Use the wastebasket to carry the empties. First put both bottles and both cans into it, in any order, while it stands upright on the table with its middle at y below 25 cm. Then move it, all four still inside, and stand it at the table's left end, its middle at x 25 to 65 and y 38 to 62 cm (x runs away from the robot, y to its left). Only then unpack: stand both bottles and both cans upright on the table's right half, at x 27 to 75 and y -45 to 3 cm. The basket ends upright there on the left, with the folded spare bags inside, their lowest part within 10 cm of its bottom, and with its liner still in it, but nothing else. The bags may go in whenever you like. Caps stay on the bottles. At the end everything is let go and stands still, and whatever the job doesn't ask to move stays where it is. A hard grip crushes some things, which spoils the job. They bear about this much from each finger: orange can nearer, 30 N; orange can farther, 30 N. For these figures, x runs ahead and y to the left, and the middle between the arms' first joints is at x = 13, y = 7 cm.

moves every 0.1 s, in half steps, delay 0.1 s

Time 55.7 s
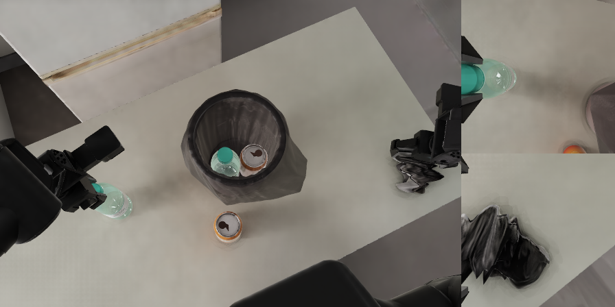C574 R612743315500600500597500475106e649639258 L432706290511599508559500419033e403615217

L501450498
L500420504
L499406506
L499396506
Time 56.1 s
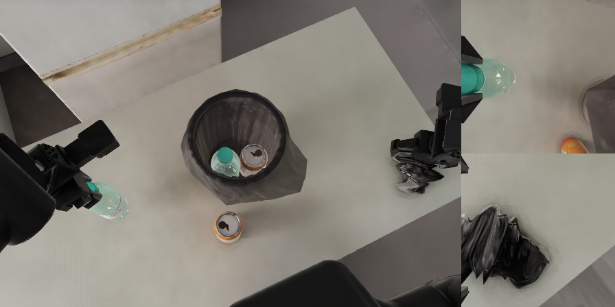C574 R612743315500600500597500475106e649639258 L432696289512599506559498419033e404611215

L499394506
L499392508
L497392507
L498392505
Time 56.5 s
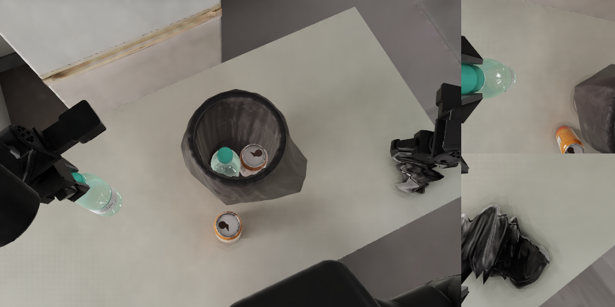C574 R612743315500600500597500475106e649639258 L433673289512599506559498419033e408601211

L498392505
L499392506
L498394505
L498434504
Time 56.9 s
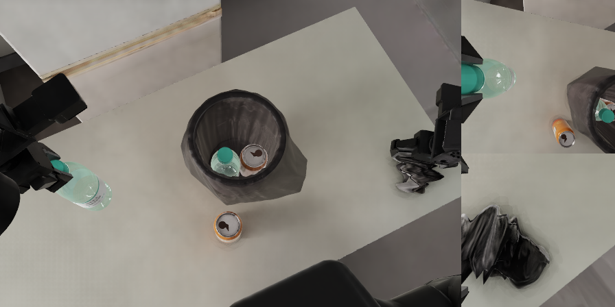C574 R612743315500600500597500475106e649639258 L433655289512599506559498419033e411595208

L498476504
hold
hold
L506494507502502501490e503498503
L519484526503512499490e509494519
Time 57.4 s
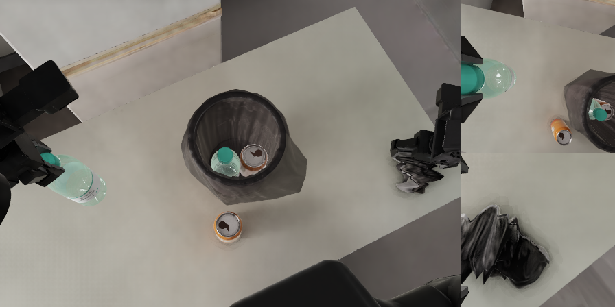C574 R612743315500600500597500475106e649639258 L433649290511599508559500419033e413592208

L542470554504524500490e519488541
L564460577505536502490e531484562
L590456589505548502490e543484581
L612458592505556502490e551490591
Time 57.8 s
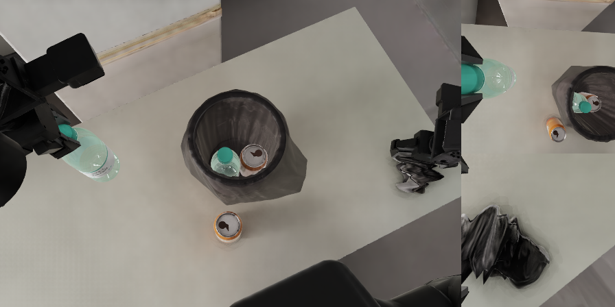C574 R612743315500600500597500475106e649639258 L442643301512599508541503409033e418590217

L630464587504562502490e558500601
L645472576500568500490e565510604
L649484563497570501490e571522604
L643494547496566500490e573530596
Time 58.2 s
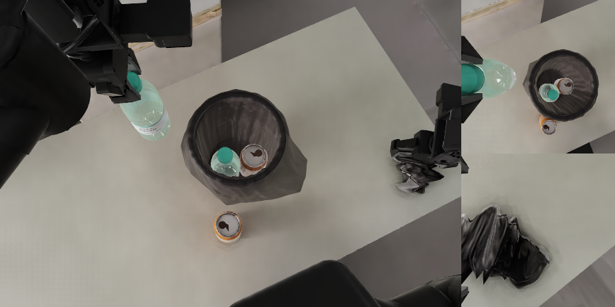C574 R612743315500600500597500475106e649639258 L469636317513599504496504400033e430590237

L635502532494562499490e572536585
L615506521496554498490e566538572
L595508512496546498490e556536556
L568508504496534498490e544528539
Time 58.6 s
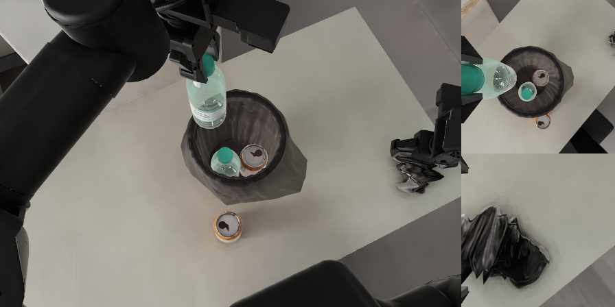C574 R612743315500600500597500475106e649639258 L494637323512599495455501411033e443596252

L542506504498520499490e527518523
L517502501500506500490e511508509
L504498500
hold
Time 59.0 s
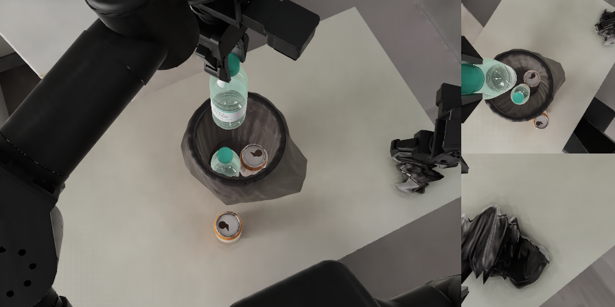C574 R612743315500600500597500475106e649639258 L501638323511599492445499417033e449599257

hold
hold
L500510500
L500524500
L501532498
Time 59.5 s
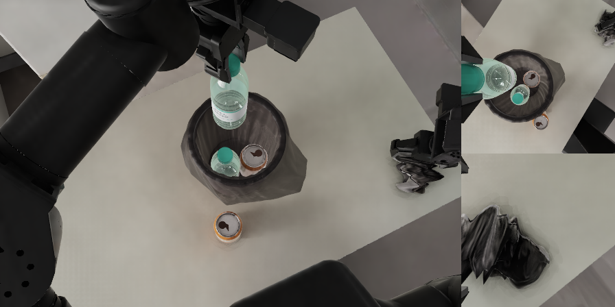C574 R612743315500600500597500475106e649639258 L501639323511599493445500417033e448600257

L500532500
L500532500
L498522499e500492496
L498522499e501490494
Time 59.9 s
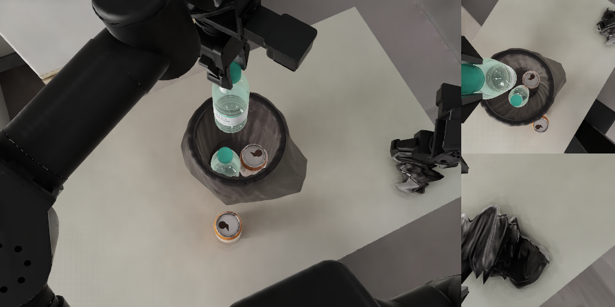C574 R612743315500600500597500475106e649639258 L502645323512599492445500417033e447601258

L497522501
L501530498
L499532497
L498532499
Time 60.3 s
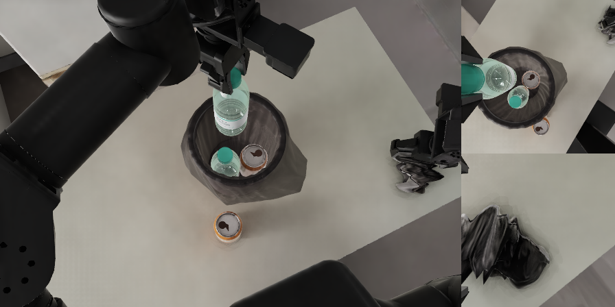C574 R612743315500600500597500475106e649639258 L502649323511599493445500417033e446601257

L498532499
L498532499
L498530499
L498530499
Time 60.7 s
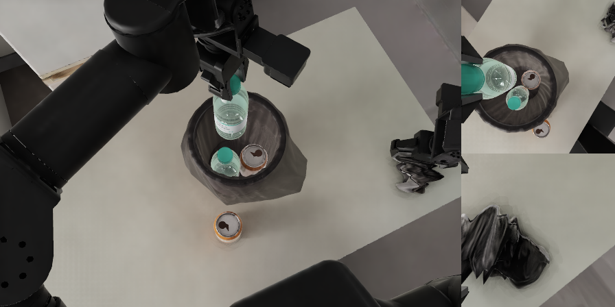C574 R612743315500600500597500475106e649639258 L502655323511599493445500417033e445603258

L498530499
L498532499
L498532499
L498532499
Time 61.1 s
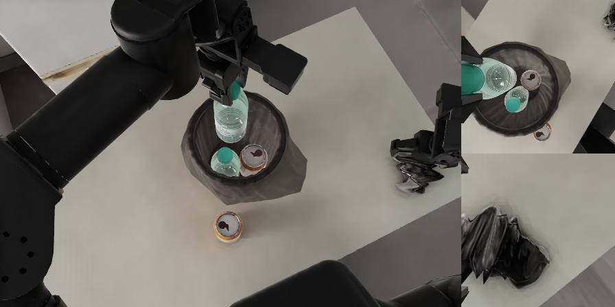C574 R612743315500600500597500475106e649639258 L502662323511599493445500417033e444605258

L498532499
L498532499
L498532499
L498532499
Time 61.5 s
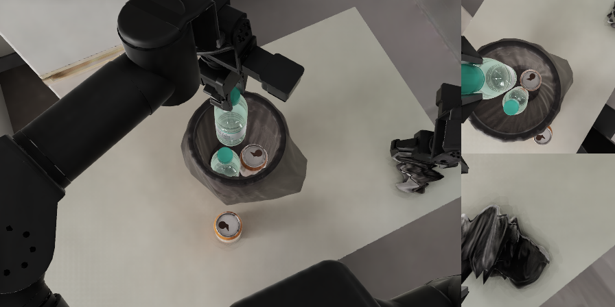C574 R612743315500600500597500475106e649639258 L502668323511599493445500417033e443607259

L498532499
L498532499e490528508
L498532499e490530508
L504532495
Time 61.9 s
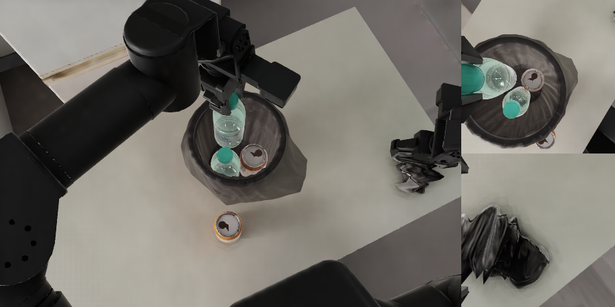C574 R612743315500600500597500475106e649639258 L501673324510599493445500417033e443610260

L503530499
L500530500
L498532499
L499532497
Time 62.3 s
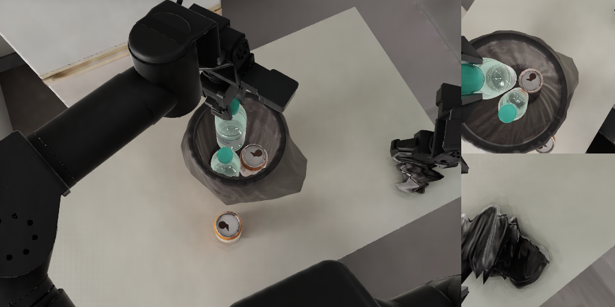C574 R612743315500600500597500475106e649639258 L502680323511599493445500417033e441614261

L499532497e493528506
L498532499e493530506
L503532497
L503530499
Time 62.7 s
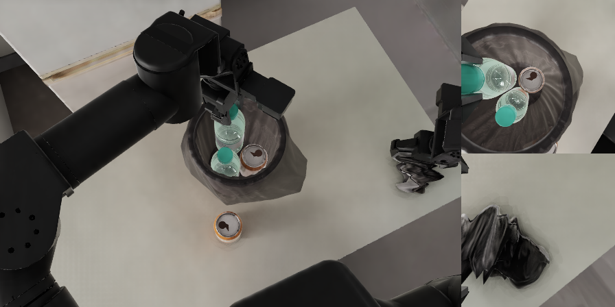C574 R612743315500600500597500475106e649639258 L501685323511599493445500417033e441618262

L501530498
L499532497
L499530497
L501530498e496530505
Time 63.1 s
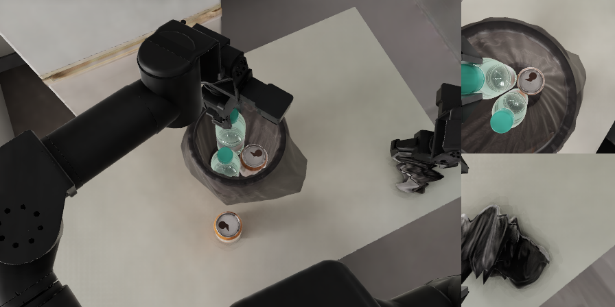C574 R612743315500600500597500475106e649639258 L501691323511599493445500417033e440621263

L501532498e496532505
L503532497
L501530498
L500532500
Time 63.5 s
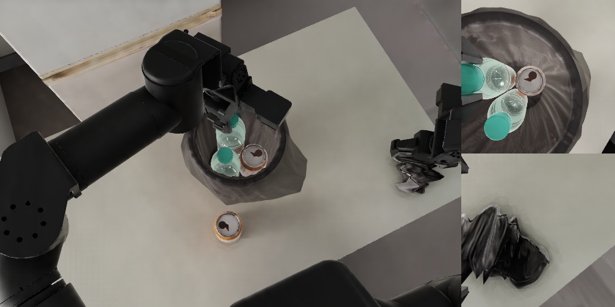C574 R612743315500600500597500475106e649639258 L501697323511599493445500417033e440626264

L501524498
L501518498
L500518500
L501518498e497524501
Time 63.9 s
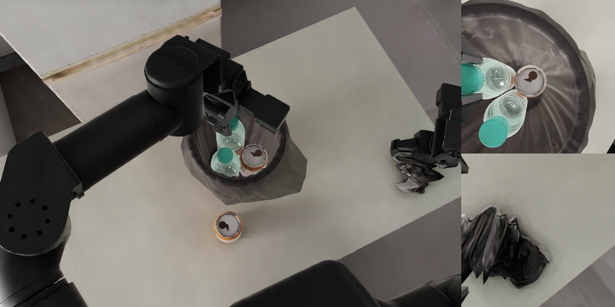C574 R612743315500600500597500475106e649639258 L501701323511599493445500416033e440628264

L501516498e497526501
L503508499499500497514
L501502498498500499512
L500498500500500500509
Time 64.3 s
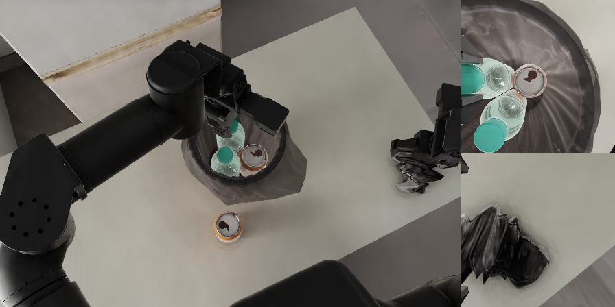C574 R612743315500600500597500475106e649639258 L501703323511599492445500417042e440631264

hold
hold
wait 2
L500472500
L500444500
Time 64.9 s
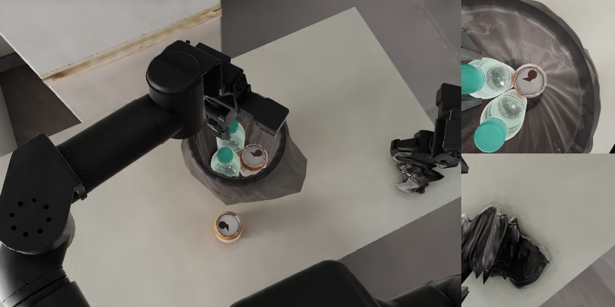C574 R612743315500600500597500475106e649639258 L501703323511599492445499417043e439630264

L500418496
L501410487
L501404470501500498540
L500402452501502498540
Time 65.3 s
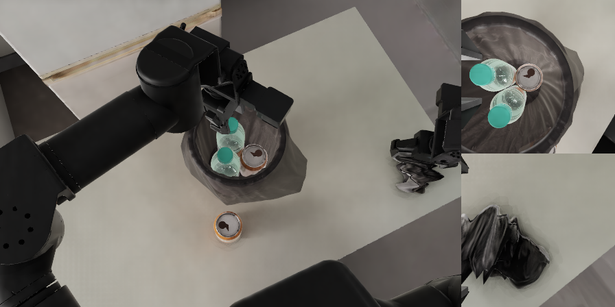C574 R612743315500600500597500475106e649639258 L501685320512599492445499416054e437622261

L499400445502502501529
L499400443502502501510
L500438467
L500478491
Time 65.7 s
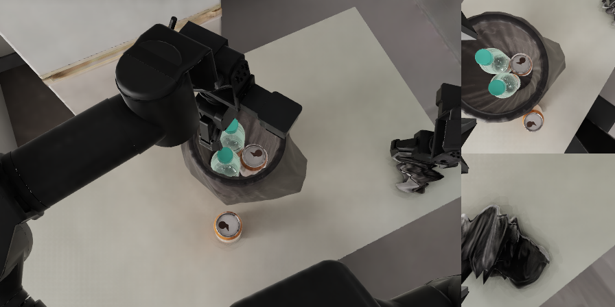C574 R612743315500600500597500475106e649639258 L501667310512599493444500417082e433613256

hold
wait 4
L503502497e502498501
L511504490499502497500e503496499
L523508482498504495500e504490500
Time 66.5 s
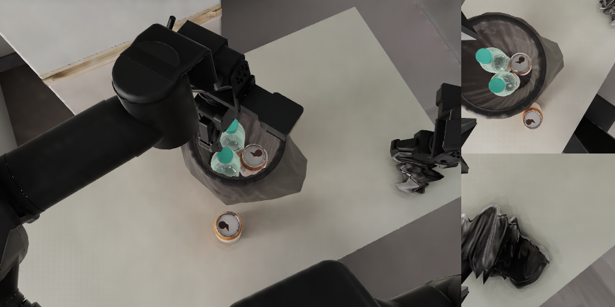C574 R612743315500600500597500475106e649639258 L502668309512599492444500417082e432612255

L532512473496508494500e507484499
L541514463495510491500e510480498
L547516453493510490500e511476496
L552520442492508488500e513472495
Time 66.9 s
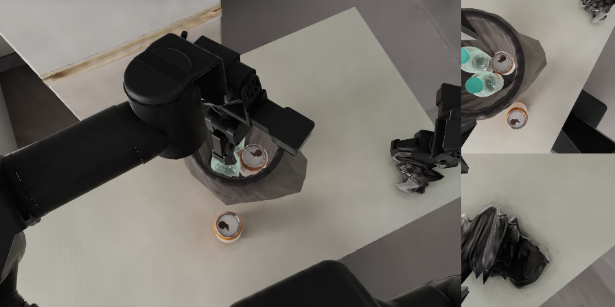C574 R612743315500600500597500475106e649639258 L509670303518598488440501420082e434609255

L556522435491506487500e514468493
L553524427487504485500e516466490
L553524421485500484500e518462489
L549526421485494484500e519460487
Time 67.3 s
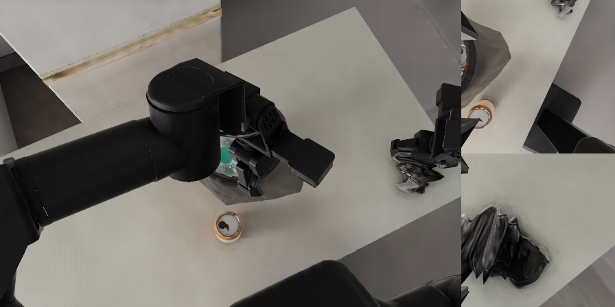C574 R612743315500600500597500475106e649639258 L522675287530593477439501421082e437602253

L546524422482490486500e520460485
L539524423482482487500e521460483
L535524432482474487500e520458480
L526522442483468490500e521458477
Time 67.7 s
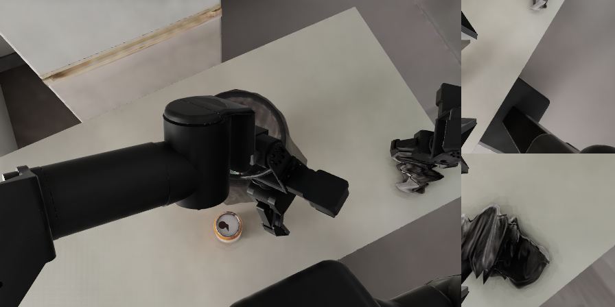C574 R612743315500600500597500475106e649639258 L532679271545584471450497414082e441594250

L518524455484462493500e521458477
L510524467486456496500e522458475
L499528482489450500500e523460473
L488530497492446503500e523462473
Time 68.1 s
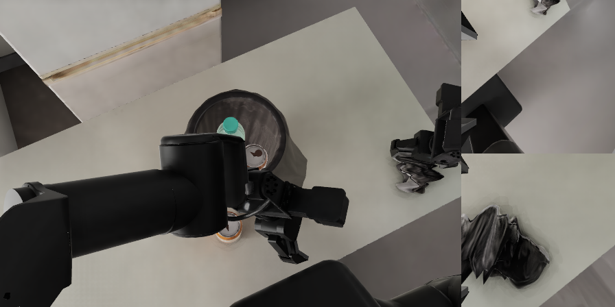C574 R612743315500600500597500475106e649639258 L536683265557579477475490404082e444587245

L474532510493442506500e524464471
L461532520496440509500e522466470
L447532525499440513500e522468470
L436532526500442515500e521470472
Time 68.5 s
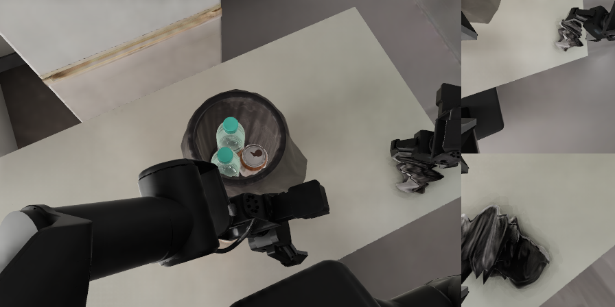C574 R612743315500600500597500475106e649639258 L531689268559581499518485403082e449581240

L427530526501444518500e520474474
L422526526503446519500e518478475
L422522522503452517500e517480477
L423518516503458517500e516482479
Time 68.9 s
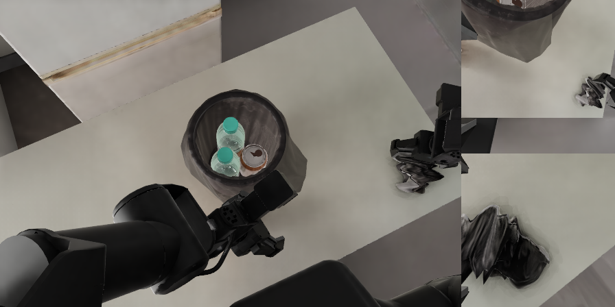C574 R612743315500600500597500475106e649639258 L516695274545587521557490418082e452576235

L429514512502464516500e513486482
L441508509502470514500e509488484
L456504504502478510500e508492488
L475502502502488505500e505494494
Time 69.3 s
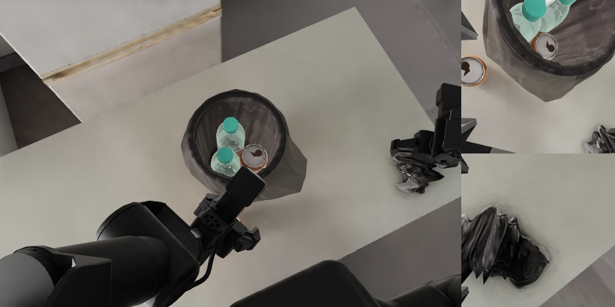C574 R612743315500600500597500475106e649639258 L503698276529590531576498435082e454573232

L490502502e503498497
hold
hold
hold
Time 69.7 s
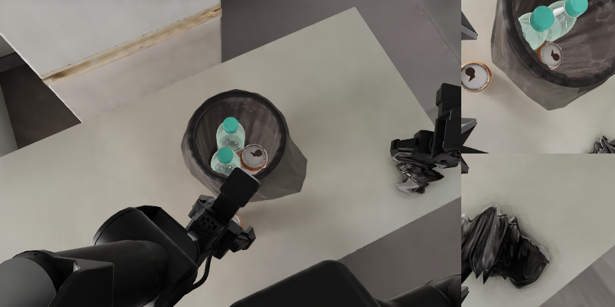C574 R612743315500600500597500475106e649639258 L501698276526591533578500437082e455573232

hold
L499506502e492506507
L498522504e477522527
L500544504498502499500e457548553
L500564504e442572570
L500578500e437592577
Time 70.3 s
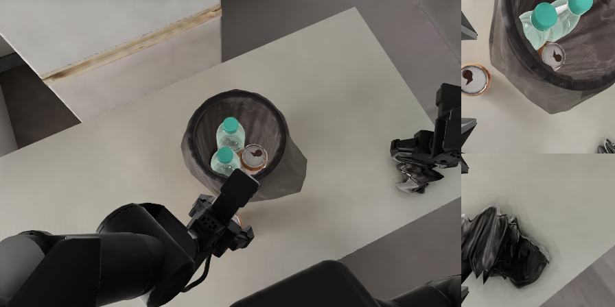C574 R612743315500600500597500475106e649639258 L500704278526591533577501437082e450579238

L501584494e438602571
L500582489e445602559
L501568487e457588542
L500546489498498499500e474558523
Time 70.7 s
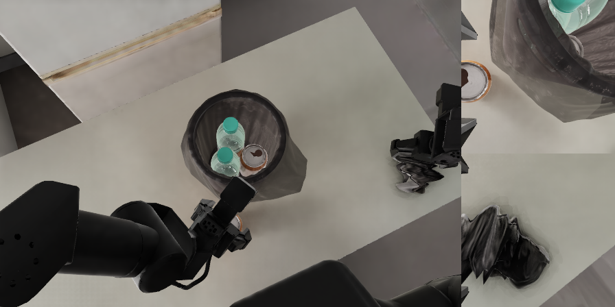C574 R612743315500600500597500475106e649639258 L500719277526591533577501437082e439596250

L501520494e489526510
L501504498
hold
hold
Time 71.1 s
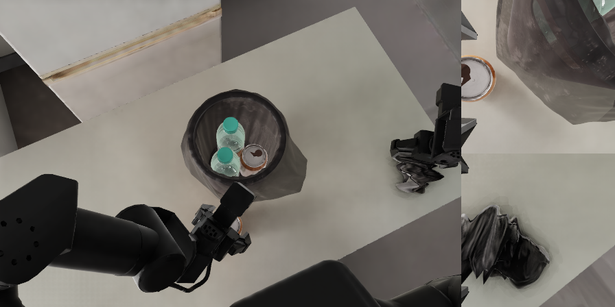C574 R612743315500600500597500475106e649639258 L500723276526591533578500437082e436604253

hold
L499508502
L499516502
L500520500e472540503
L500520500e465544500
L504516500
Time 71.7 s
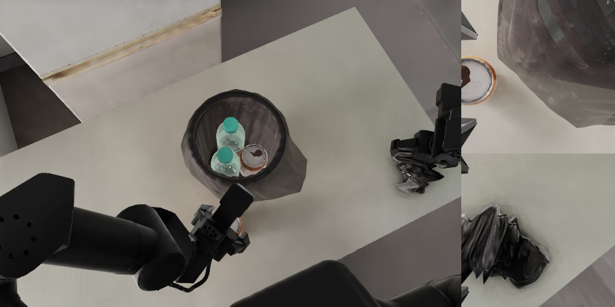C574 R612743315500600500597500475106e649639258 L499727276526591533578501437082e434607254

L504514500
L502512501
L500512500e479530497
L500512500e476532496
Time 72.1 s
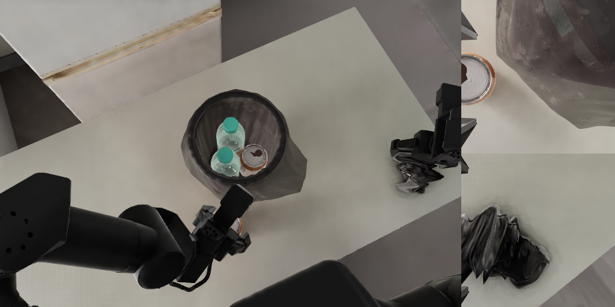C574 R612743315500600500597500475106e649639258 L499729276526591533578501437082e431612254

L504510502
L504510502
L500510500
L500510500e488520497
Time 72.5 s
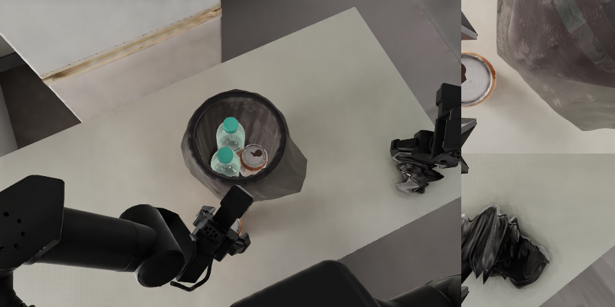C574 R612743315500600500597500475106e649639258 L500731276526591533578500437082e429616254

L500510500e486522496
L502510501
L502510501
L500510500
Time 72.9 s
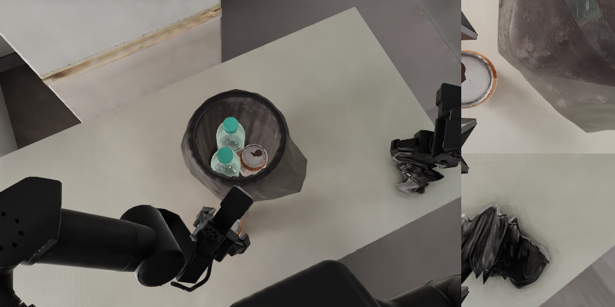C574 R612743315500600500597500475106e649639258 L500733276526591533578500437082e427619254

L500510500
L500508500
L500504500e491514496
Le491510496
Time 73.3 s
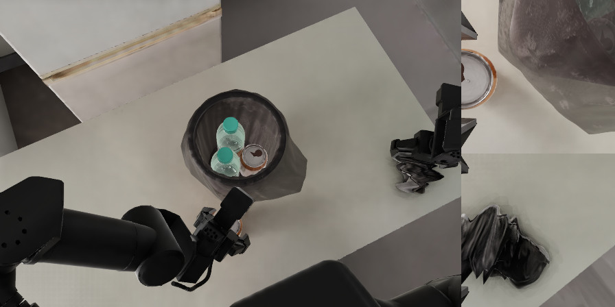C574 R612743315500600500597500475106e649639258 L500734276526591533578500437082e427621254

hold
hold
hold
L501500503501500498470
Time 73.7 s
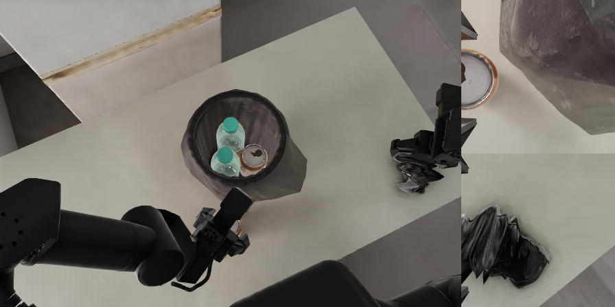C574 R612743315500600500597500475106e649639258 L499734276526591533578500437082e426622254

L501500503501500498470
L500500500500498500478
L498502499500500500493
L499502497498500499495
